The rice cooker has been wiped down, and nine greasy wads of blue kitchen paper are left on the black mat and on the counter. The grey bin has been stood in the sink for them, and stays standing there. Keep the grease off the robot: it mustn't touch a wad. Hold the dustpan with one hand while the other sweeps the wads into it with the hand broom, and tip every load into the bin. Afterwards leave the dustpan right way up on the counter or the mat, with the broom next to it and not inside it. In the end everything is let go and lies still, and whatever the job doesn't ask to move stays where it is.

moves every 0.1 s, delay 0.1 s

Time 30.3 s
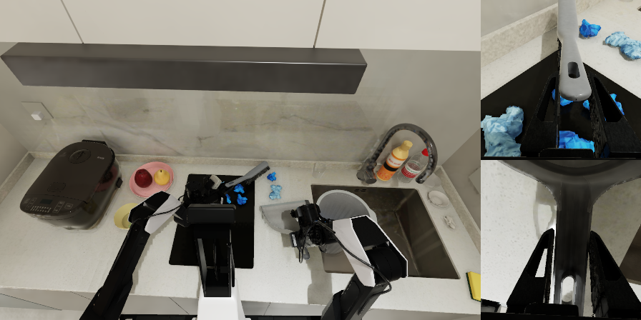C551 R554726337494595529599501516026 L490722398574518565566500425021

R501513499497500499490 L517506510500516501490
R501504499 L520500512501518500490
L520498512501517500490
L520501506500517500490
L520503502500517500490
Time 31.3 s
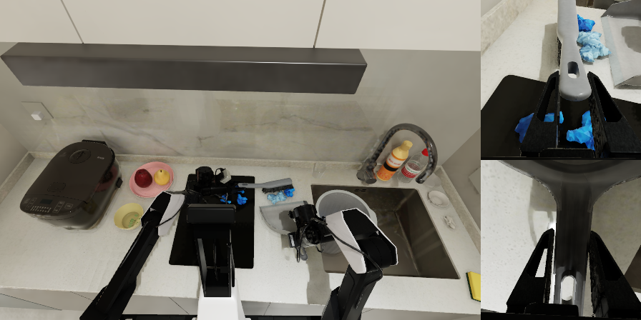C551 R554730338495596527599500516026 L505726397596518520520500402021

L511497465499506500490
L508495464499504500490
L506494464
L505495463
L505496463500499501490
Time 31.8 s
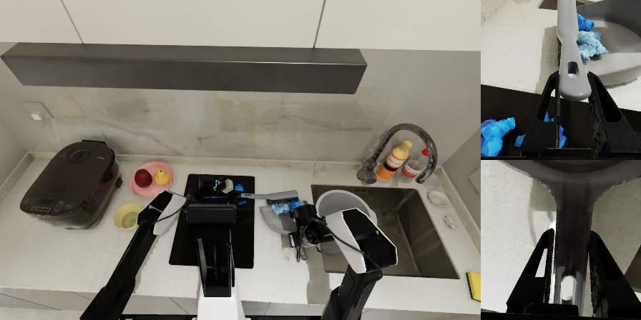C551 R554730338495596527599500517026 L508724382597518514514500401021

L504498474
L503490489
L501484501
L500484504
L501484505
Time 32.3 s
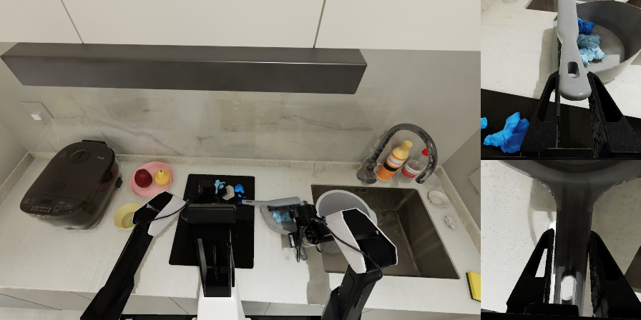C551 R554730338495596527599500517026 L509721375597519515515500401021

L501488504
L500489504
L500489504
L501490503
L501491502
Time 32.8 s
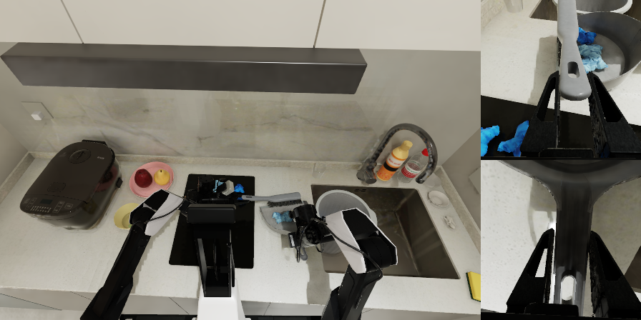C551 R554730338495596527599500517026 L509716376597519515515500401021

L500491503
L500491503
L501494502
L501497500
hold
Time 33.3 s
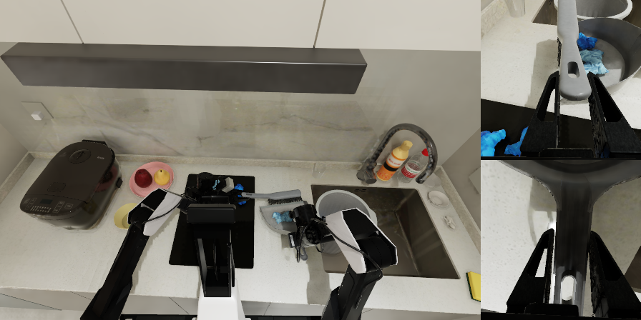C551 R554730338495596527599500517026 L509713377597519515515500401021

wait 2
L486499503500497500490
L471500507500493500490
L465500509500492500490
R500491497504500500490 L463501509499491501490
R499482495508500501490 L463502508499491501490
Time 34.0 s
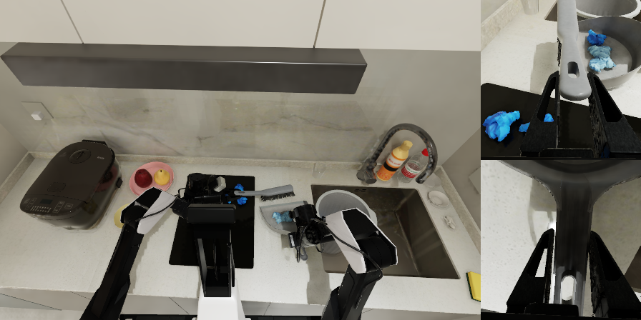C551 R554730337495596527599500516026 L500712379596518522522500403021

R499478496509500502490 L466501508500492500490
R484480498508500502490 L466501509500492500490
R471484497505500501490 L465502508500491501490
R464488494503497501490 L466501508500491501490
R462492495501496501490 L468501508499492500490
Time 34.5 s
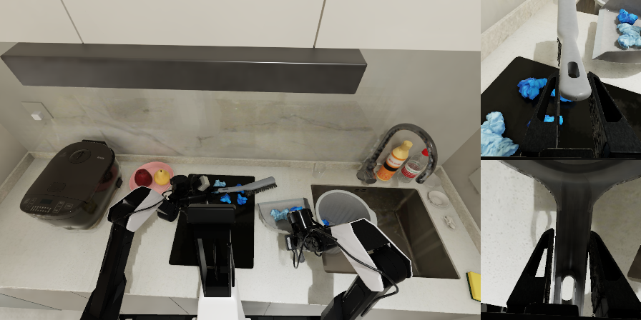C551 R549724334496594535599499514026 L484712383592518535536500407021

R459494496500496501490 L468502508499492500490
R457496496499497501490 L467502509500492501490
R472499497499497500490 L479501505500495501490
R472499496499497500490 L479500506500494500490
R468499495499499499490 L474501507500493500490
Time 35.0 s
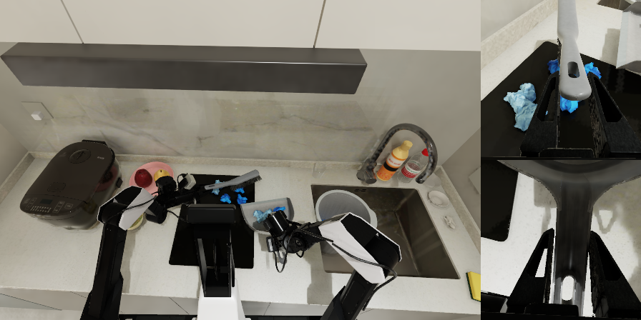C551 R533722332494594534599500517026 L471712387587518546546500411021

R458497495499497500490 L468502509500492501490
R472500497499497500490 L478502507499494501490
R473500496498497500490 L479500506500494500490
R468499495 L475500507500493500490
R458497496499498500490 L469501509500492500490
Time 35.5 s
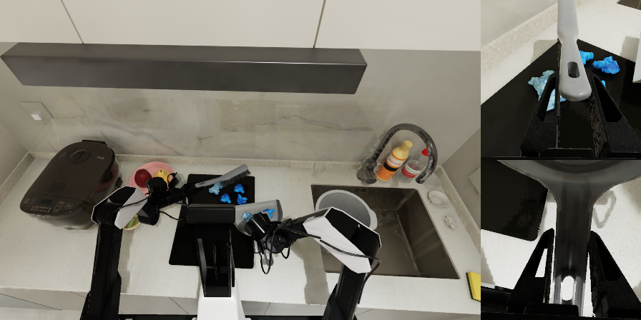C551 R520720331494594532598500517026 L460712390582518554555500416021

R472500496 L479502507500494501490
R479509497498498499490 L477502507500494501490
R479515498497499498490 L470501509499492500490
R480513500497499499490 L470500509500492500490
R488521499496499498490 L472510509500492500490
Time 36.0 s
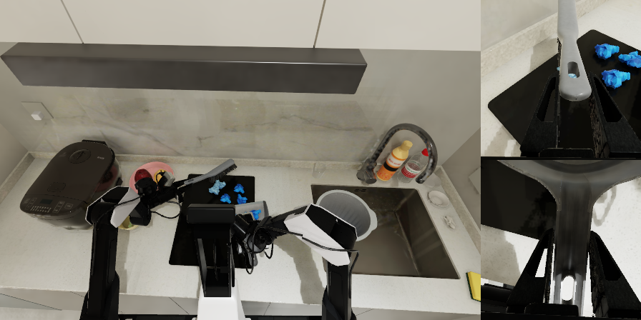C551 R507722330494595530598500519026 L447712394575518563564500424021

R496528501495500498490 L473519509500492500490
R498520502497500499490 L481534506498494501490
R501511501 L491543502498497501490
R500503500 L499530499
L508516495498506500490
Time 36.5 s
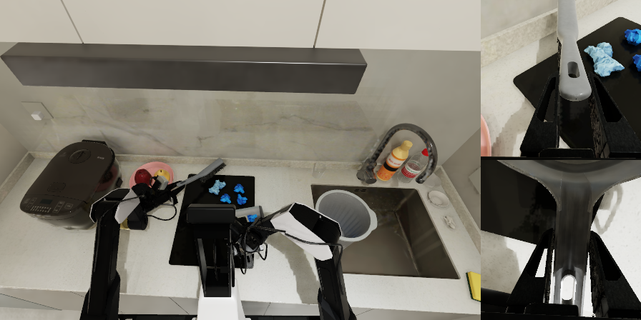C551 R505729330495597525598499520026 L439722397569518570571500429021

L516501493500511500490
L520499491500513500490
L522499489500513500490
L522499486500513500490
L521499485500513500490
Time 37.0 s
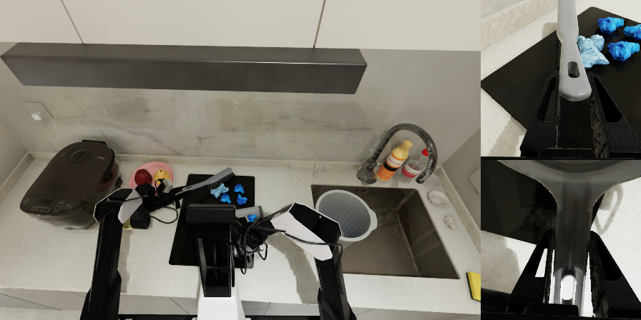C551 R505729330495597526598500520026 L446725393581519556557499418021

L519499483500512500490
L519499482500511500490
L517499479500511499490
L517500476500511499490
L514501474499510500490
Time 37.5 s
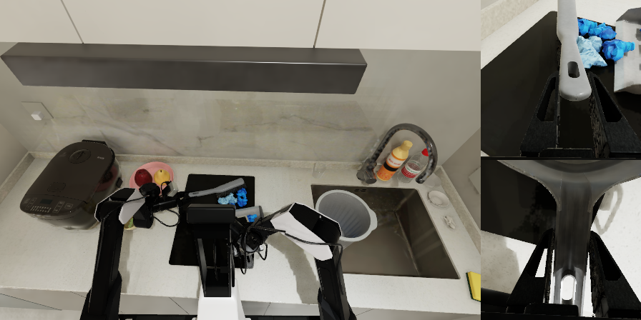C551 R504729330495597526598500520026 L454724385590518539540500408021

L512501473499509500490
L510498473499508500490
L508497474499507500490
L507495473499507500490
L506495473499506500490
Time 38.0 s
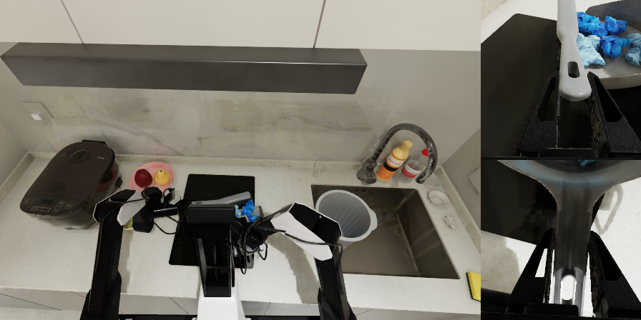C551 R505729330495597526598500520026 L458724374594518528529500404021

L504489485499504500490
L502485496
L501486502
L500487504
L500490503
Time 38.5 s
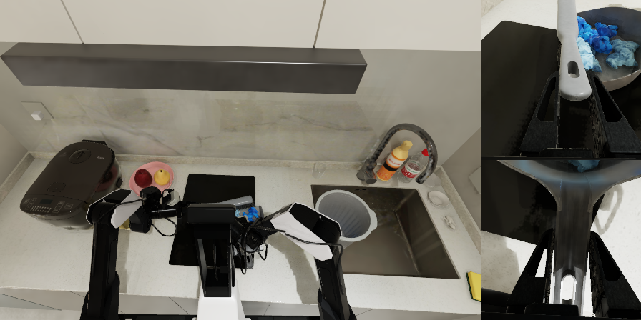C551 R505729330495597526598500520026 L459718368595519523524499403021

L500490503
L500490503
L500492503
L500492503
L500492502
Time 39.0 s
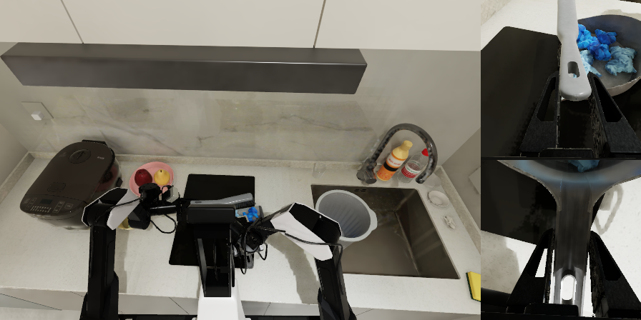C551 R505729330495597525598500520026 L459714370596519523523499403021

L500493502
L501496501
hold
hold
hold
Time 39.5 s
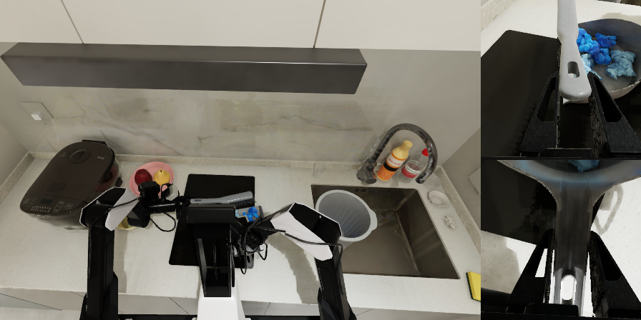C551 R505729330495597525598500520026 L459712370596519523523499403021

R501492498504500501490 L505496514500499500490
R501484496508500502490 L511492527500498500490
R502479495510500502490 L513491533
R512478496509498503490 L520493528500497499490
R526481497506496502490 L525496525500495499490
R532483499505497501490 L526498519501496500490
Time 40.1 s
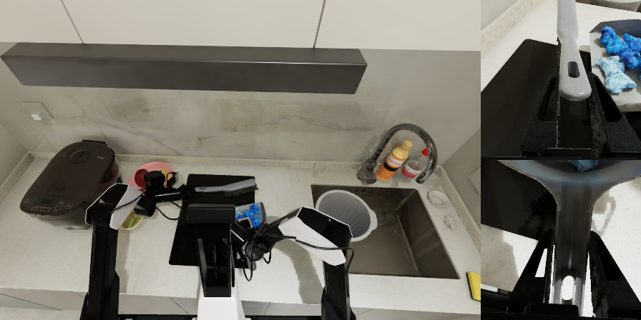C551 R508725327493594534597498523026 L464709383594518528528499404021

R534486502503499501490 L529501511501495500490
R536489503501498500490 L533504504500494500490
R539491503501498500490 L537505498500495499490
R528492504 L527504497499497499490
R528492503501499501490 L526505496500496500490
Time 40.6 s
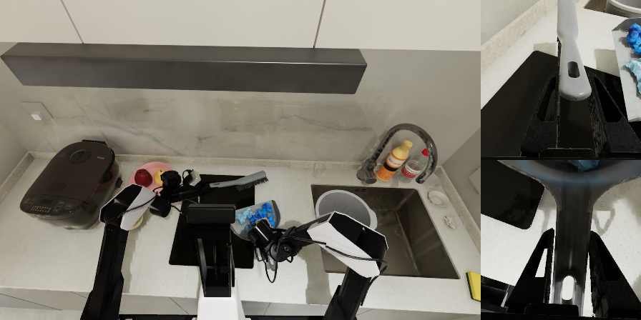C551 R525721327493593535596496529026 L478710387591518537538500407021

R532493503500497500490 L530506497500494500490
R540493504501499499490 L538507493500494499490
R529493504 L528506493500497500490
R529493504501500500490 L514503496
R533494503500497499490 L503499500
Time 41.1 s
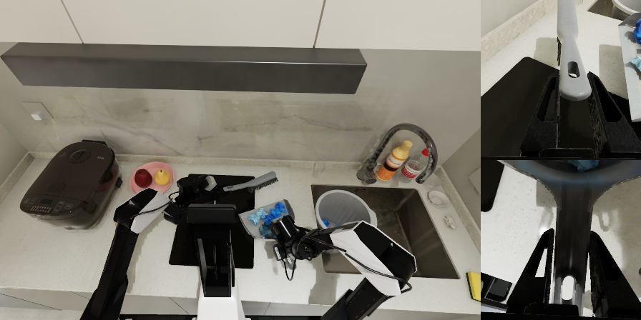C551 R538720327492594533593496535026 L491713385588519544545500411021

R542493503501499498490 L500499502
R530494503
R531494503501501499490
R534495502500497499490
R543494503500500497490
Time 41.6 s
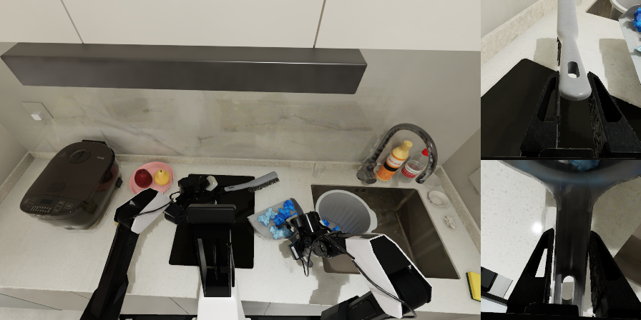C551 R552718328489595531590496543026 L491713385588519544545500411021

R531495503500502498490
R531495503500502498490
R534494504500498498490
R542494504500499497490
R531496504
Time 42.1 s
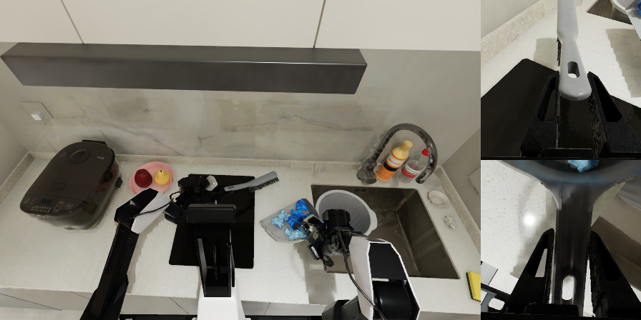C551 R568717328490595529587494549026 L491713385588519544545500411021

R531497503499502498490
R534497503499498498490
R542497503499499498490
R531498502
R531498501498501498490
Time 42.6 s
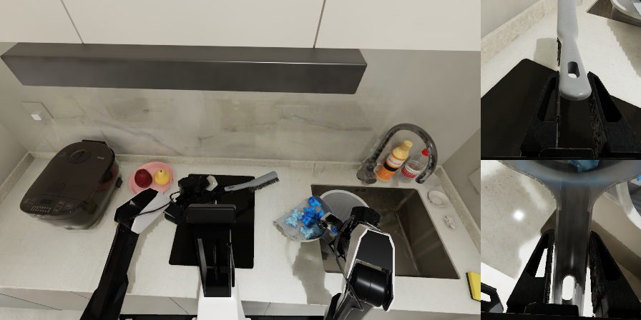C551 R583715329492595529585492553026 L491713385588519544545500411021

R534498502498497498490
R541497504498498498490
R530499502
R529500501498500500490
R533498502498497499490
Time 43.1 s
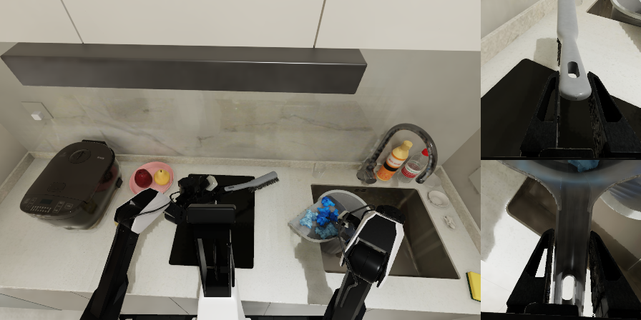C551 R597714330493596526581491558026 L491713385588519544545500411021

R541497503498498498490
R529499502
R528500502498499500490
R533499502498496500490
R541497504499497499490
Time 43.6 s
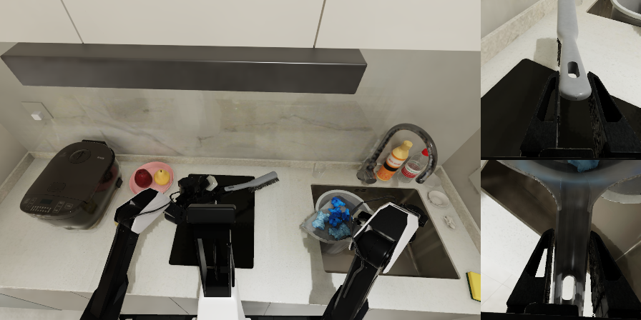C551 R611712331494597523577490563026 L491713385588519544545500411021

R529501501
R528501501498499500490
R532499502498496500490
R540497504499496498490
R529501502
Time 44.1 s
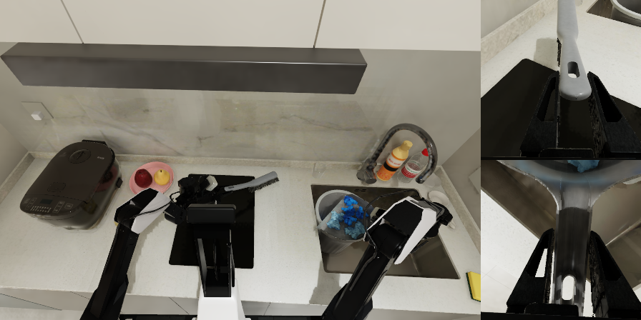C551 R625710333495597522572489568026 L491713385588519544545500411021

R528502501498499500490
R532500502498497500490
R541498503498496498490
R529501501
R526497503496498496490
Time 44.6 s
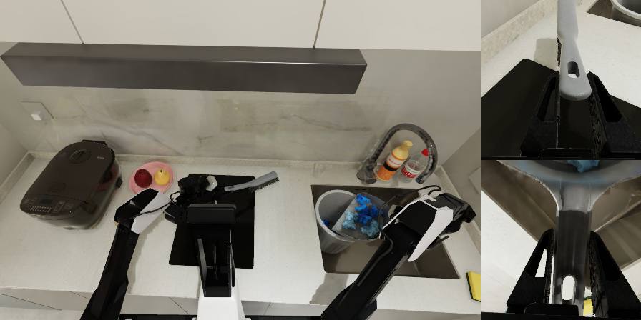C551 R642708335497598520567487573026 L491713385588519544545500411021

R527487506493496492490
R520487508496496493490
R502485509495498491490
R488479509492499486490
R479469517492496482490
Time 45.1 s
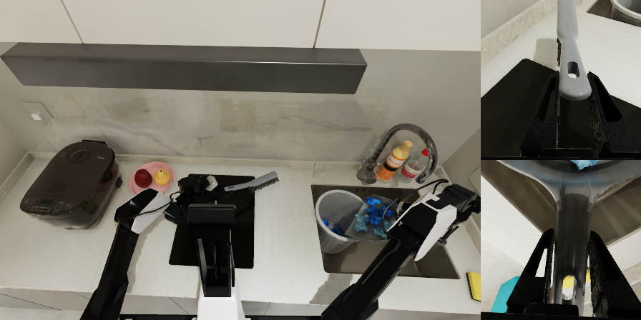C551 R651704335509599509564488576026 L491713385588519544545500411021

R474463522493494481490
R482474516496496489490
R483480515496497491490
R486483512494499489490
R483484514494497490490
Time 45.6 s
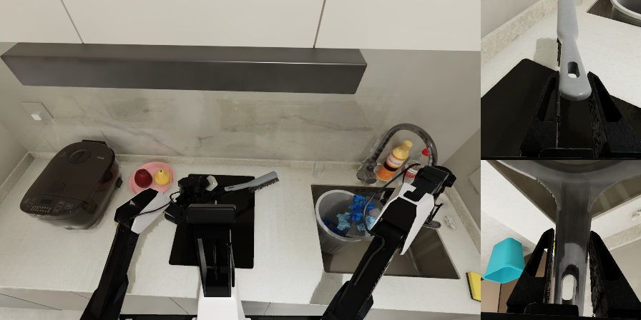C551 R643693341531595497558484580026 L491713385588519544545500411021

R487488511498497494490
R490490509498498495490
R491491507496499494490
R491492508497499495490
R491495508498498496490
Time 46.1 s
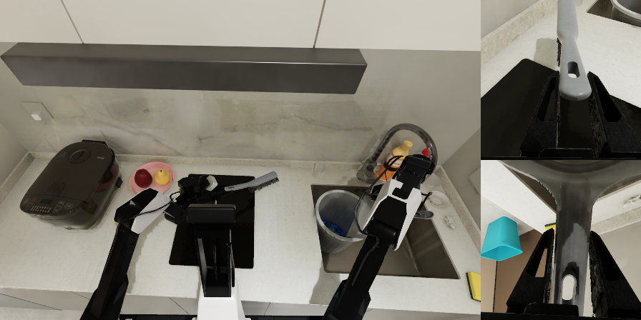C551 R638688345542590491554483583026 L491713385588519544545500411021

R493495506497499496490
R493495505497499496490
R494496506498499497490
R494496505498499497490
R496497504
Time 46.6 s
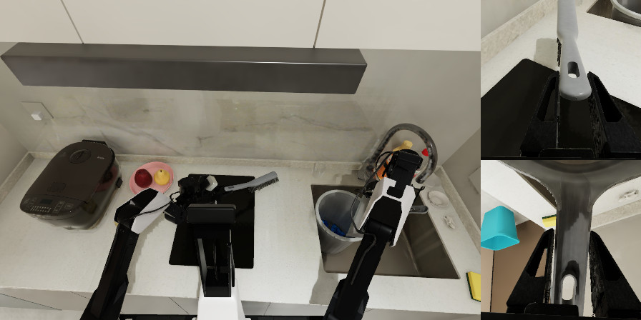C551 R635686347547587488552484584026 L491713385588519544545500411021

R498498502
hold
hold
hold
R488501490502505500490
R477504481505510501490
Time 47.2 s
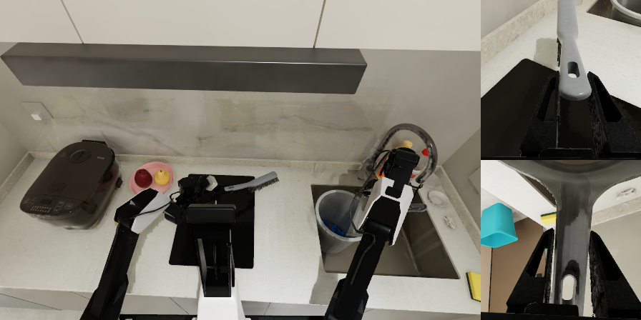C551 R634686348548587488552483583026 L491713385588519544545500411021

R468503475505510501490
R478496485505505500490
R477496486505505500490
R474501483507508500490
R467504477506509502490
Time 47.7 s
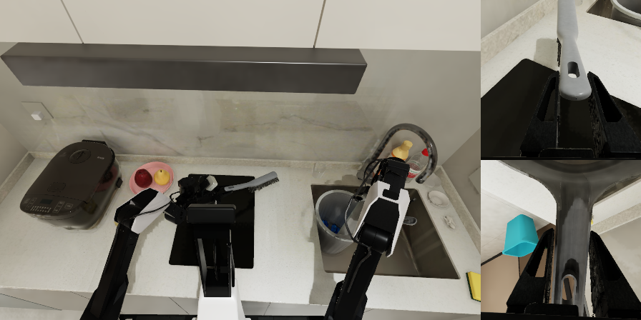C551 R624689339545588486565478572026 L491713385588519544545500411021

R478499485505505501490
R478499486505505501490
R473503484507508501490
R466505479506509502490
R477501487505505501490
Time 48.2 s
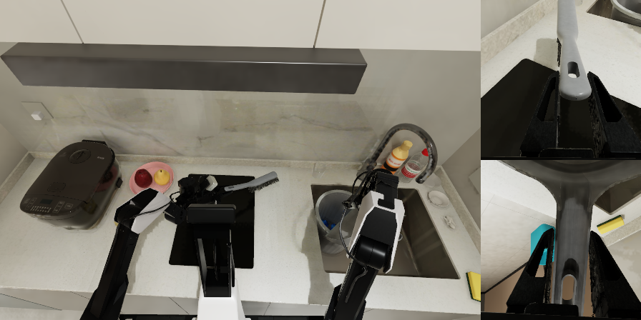C551 R612692330540591486577475559026 L491713385588519544545500411021

R477501488505504500490
R472504486506508501490
R465506481506509502490
R477502488504504501490
R477503488504504501490
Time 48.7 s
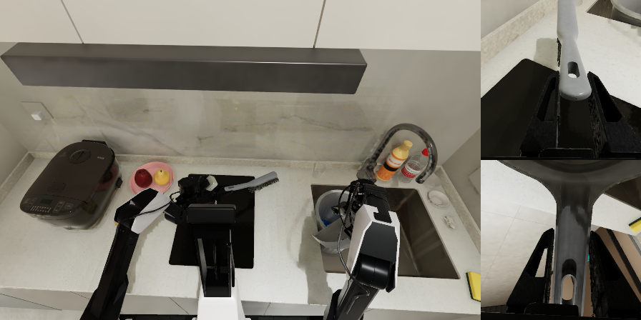C551 R599695323536592488585473546026 L491713385588519544545500411021

R472505487506508501490
R465508483506508502490
R464508485507508502490
R463508486507508502490
R465508488506507502490
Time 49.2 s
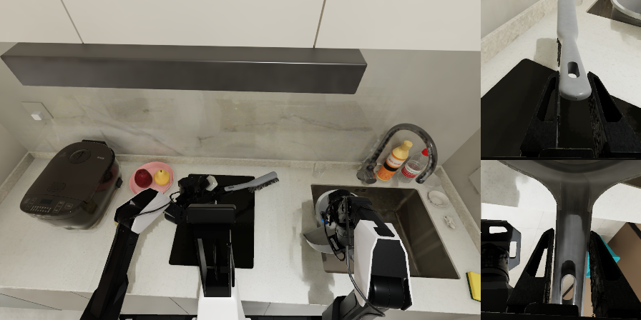C551 R585698317533594491592470525026 L491713385588519544545500411021

R465509490505507503490
R464510490506508503490
R469509492505506502490
R468510494504505502490
R465511496506509502490
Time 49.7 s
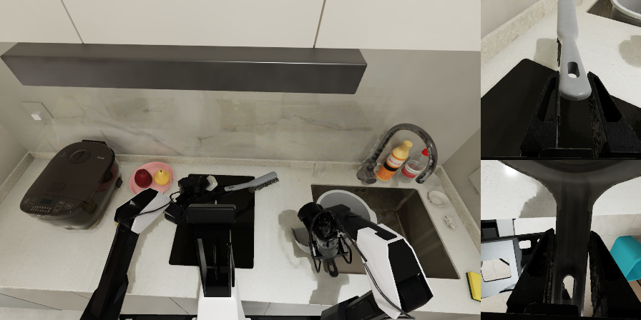C551 R569702313529596497596471502026 L491713385588519544545500411021

R470510496504505502490
R470511499504505502490
R467513502506511501490
R473511501504506501490
R473511503504506501490 L510500496
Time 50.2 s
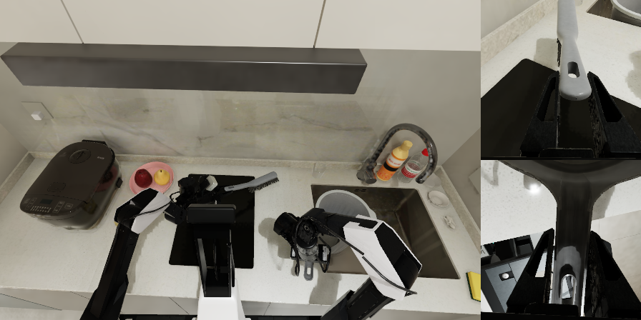C551 R555707312526597502595475480026 L491713385588519544545500411021

R470512508507512501490 L519500492500498500490
R477510506504507501490 L518500492
R476511509504507501490 L520502490
R472512513507513502490 L520504492499500499490
R478509511505508501490 L515502494
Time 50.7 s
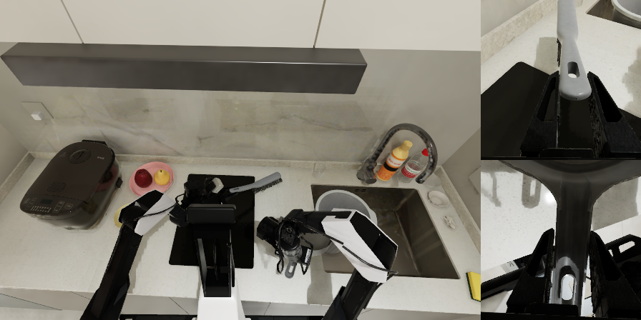C551 R543711316524597507590481460026 L497713384586519547548501412021

R479510512504508500490 L515506492
R475511517507513501490 L513510495500499500490
R480508513506508501490 L511508495
R479510514505508501490 L509512495
R476510519507513501490 L506513497
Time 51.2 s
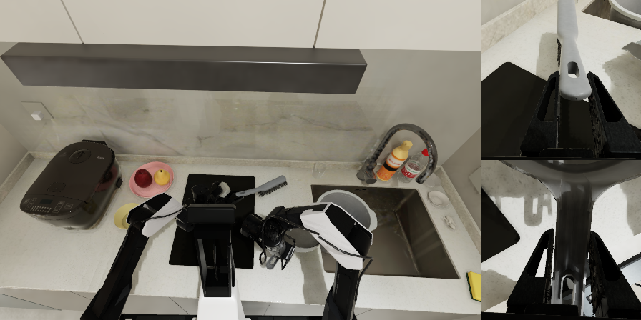C551 R533715322523597512581488443026 L503717382586519548549500413021

R480507516505509501490 L504510498
R481512515504508500490 L503513497
R479515519507512501490 L502513499
R481513517506509501490 L502511499
R489520508503504499490 L501509499
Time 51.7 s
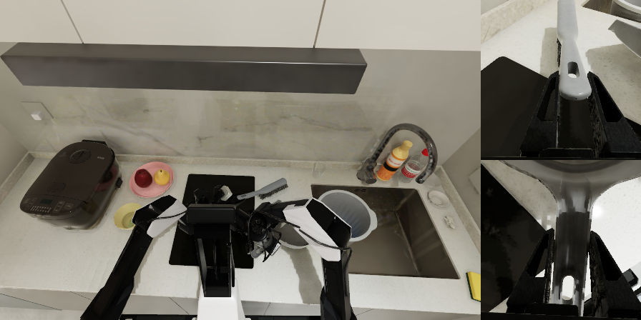C551 R523719331523595519568498427026 L504722381586519548549501413021

R495523504502502498490 L500506500
R497523502501501498490 L500503500
R499519500501501497490 L500502500
R500516500 L501502500
R500512500 L501502499
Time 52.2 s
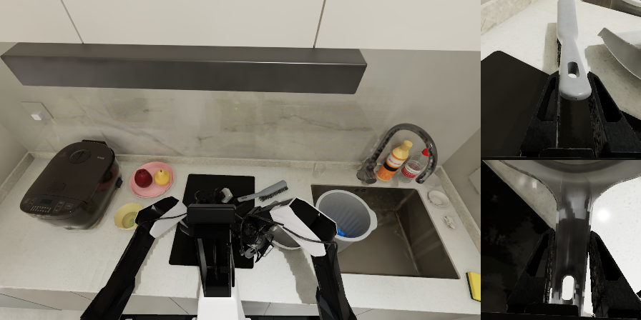C551 R520727333525594522566500425026 L504725381586519548549500413021

R501510500 L501503499
R502509500 L500504499
R502509500 L500504499
R502506500 L500503499
R501506499 L500503499
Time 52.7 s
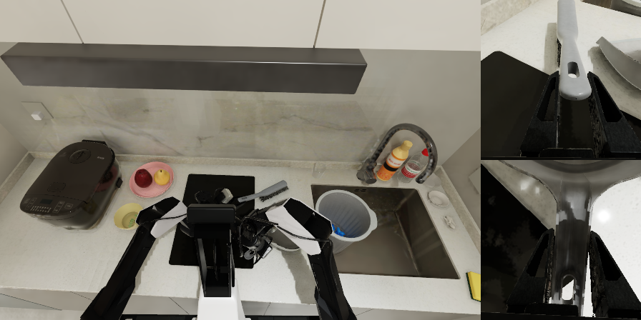C551 R519731333525594522565500424026 L504726381586518548549501413021

R501506499 L500504499
R502505500 L500504499
R502504500 L500503499
R502502500 L500503499
R501502499 L500503500
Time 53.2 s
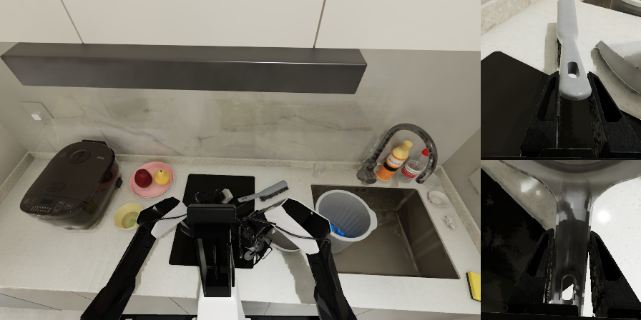C551 R519733333525594522565500424026 L504726381586518548549501413021

R501501500 L500503500
hold
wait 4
R501500500501501500539 L499501499500500500540
R501500500501501500539 L499501499500500500540
R500500499500500500532 L500500500500500500536
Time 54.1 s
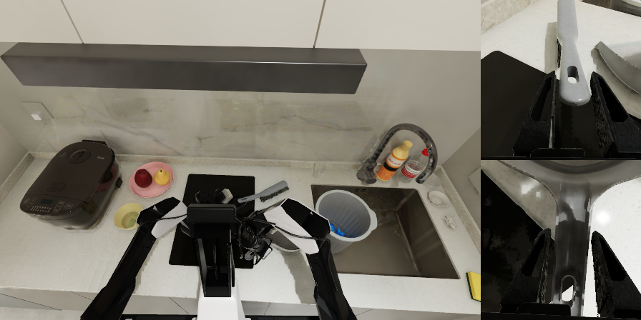C551 R520733333526594522566499425042 L504726381586518548548500412037

R499500500500500500513 L500499500500500500517
hold
hold
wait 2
R499478499 L497482498
R498457498 L494464497
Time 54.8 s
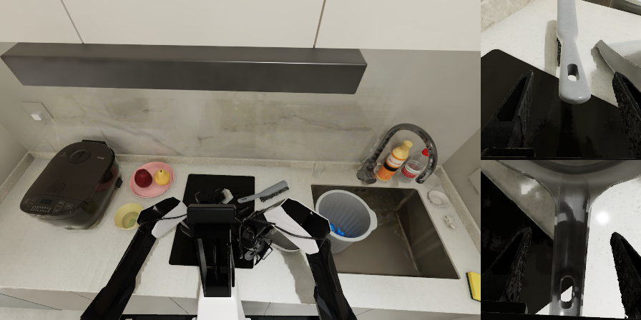C551 R520733333527594521565498424064 L504727380586519547548500412064

R502444502502498501500 L487451497500499502500
R508442505503496502500 L482451497499499504500
R521459508503493501500 L480467497497500507500
R530476510504491501500 L479479498496500508500
R536486510504493500500 L480488499496499508500
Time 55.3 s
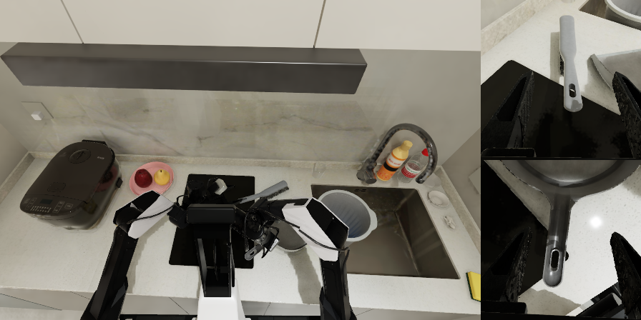C551 R525713334527593525572498430064 L498709379585526546548500412064

R539490510504493500500 L478492500495499509500
R539491511504493500500 L478493500495499509500
R539493510504494500500 L478493502496499509500
R539493510505493500500 L479492503497499508500
R540493509505493500500 L479494503496499509500
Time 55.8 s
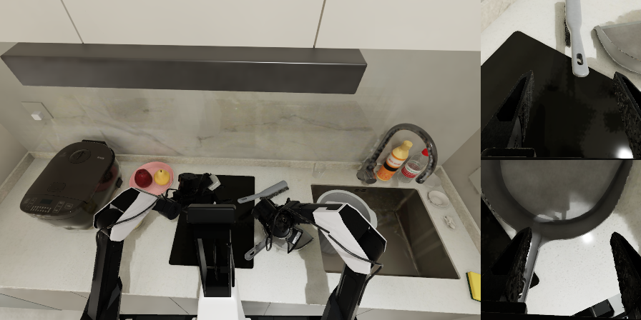C551 R542711339524591533583499444064 L487707377579544542548499412064

R540493509504494500500 L479494502496499509500
R540493509504494500500 L479493503497499508500
R541493510505494500500 L479493503497499509500
R541493509505494499500 L479494503496499509500
R541493509505494499500 L480494502496500509500
